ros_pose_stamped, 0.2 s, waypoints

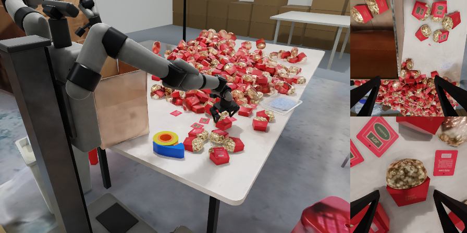R 576 -320 53, 16 15 -97, 94 -33 11, 90. L 312 254 383, 22 -5 -98, 22 98 -1, 89. Camera -429 -899 705, 65 58 -49, 67 -74 0
right_pose: {position: {x: 0.5763, y: -0.3198, z: 0.0527}, orientation: {x: -0.808, y: -0.578, z: -0.111, w: 0.013}}
right_gripper: {position: 0.0900}
left_pose: {position: {x: 0.3115, y: 0.2540, z: 0.3829}, orientation: {x: 0.110, y: 0.988, z: -0.015, w: 0.111}}
left_gripper: {position: 0.0888}

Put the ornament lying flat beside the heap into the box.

right_pose: {position: {x: 0.5786, y: -0.3163, z: 0.0483}, orientation: {x: -0.806, y: -0.580, z: -0.114, w: 0.014}}
right_gripper: {position: 0.0896}
left_pose: {position: {x: 0.3116, y: 0.2542, z: 0.3829}, orientation: {x: 0.110, y: 0.988, z: -0.015, w: 0.111}}
left_gripper: {position: 0.0894}
